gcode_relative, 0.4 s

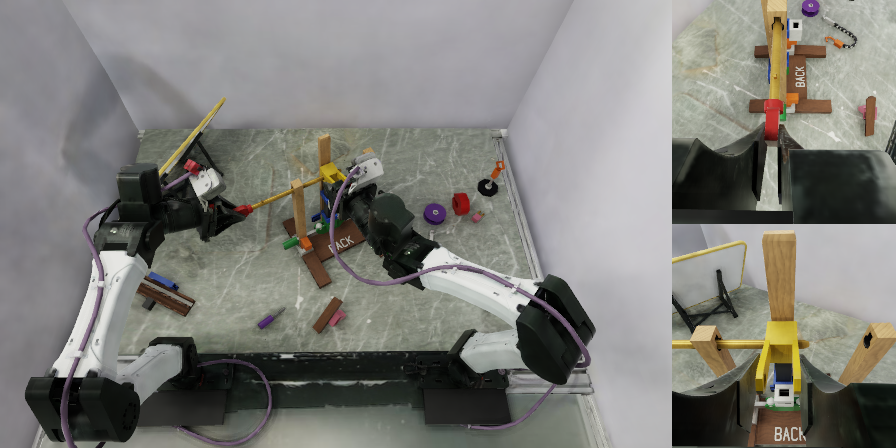R 333 -24 279, 88 48 0, 48 -88 -2, 34. L 262 173 267, 46 -83 -33, -88 -48 -2, 10. Camera -180 -11 963, 51 -2 -86, -1 -100 1

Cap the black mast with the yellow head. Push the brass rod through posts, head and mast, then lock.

T1 G91 G1 X0.4 Y-0.8 Z-0.1 A0.0 B0.0 C0.0 S34.0
T2 G91 G1 X5.8 Y-8.9 Z0.1 A0.1 B-0.3 C-0.1 S0.0
